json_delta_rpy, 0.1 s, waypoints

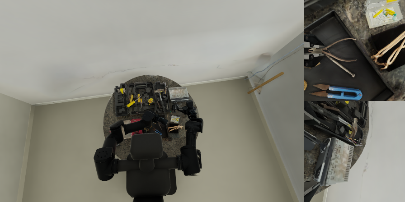R 459 -324 157, 78 23 -59, 29 -96 0, 107. L 339 -84 22, -5 -18 -98, -86 51 -5, 12. Camera 71 -38 1400, 33 0 -95, -5 -100 -1

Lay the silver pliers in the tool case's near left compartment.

{"left": {"position": {"x": 2.2, "y": 7.8, "z": 39.6}, "rotation": {"roll": 0.0, "pitch": 0.1, "yaw": 0.3}, "grip": 0.00}}
